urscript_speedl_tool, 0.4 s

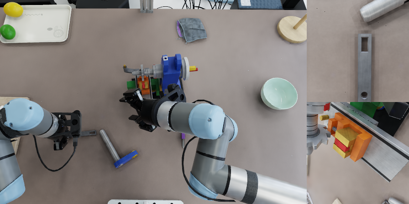R -77 619 203, -66 69 30, 37 65 -67, 68. L -319 761 140, -2 100 0, 11 1 -99, 18. Camera 774, 1 94 34, 100 -1 0

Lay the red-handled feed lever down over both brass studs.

speedl(in_tool([0.000, 0.000, 0.000, 0.00, 0.00, 0.00]), a=5) # right
rq_move(58) # right
speedl(in_tool([0.006, -0.001, 0.018, 0.00, 0.00, 0.00]), a=5) # left
rq_move(254) # left
